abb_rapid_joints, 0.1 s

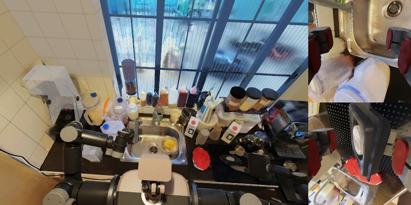R joints 11 -12 123 70 -21 49 8, 350 -599 68, 48 38 -79, -85 0 -52, 80. L joints -44 88 18 -106 -95 65 -14, 469 126 205, 54 -9 -84, -84 0 -54, 105. Camera -116 4 1222, 65 2 -76, 6 -100 2
T_ROB_R: MoveAbsJ [11.3,-12.0,122.9,70.1,-21.2,49.0,8.2], vmax, fine, tool0;
T_ROB_R: g_MoveTo 80.5;
T_ROB_L: MoveAbsJ [-43.6,87.7,18.2,-106.3,-94.8,65.2,-13.7], vmax, fine, tool0;
T_ROB_L: g_MoveTo 105.3;

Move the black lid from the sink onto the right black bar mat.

T_ROB_R: MoveAbsJ [11.7,-12.9,120.4,71.2,-19.5,47.3,6.0], vmax, fine, tool0;
T_ROB_R: g_MoveTo 85.4;
T_ROB_L: g_MoveTo 106.0;
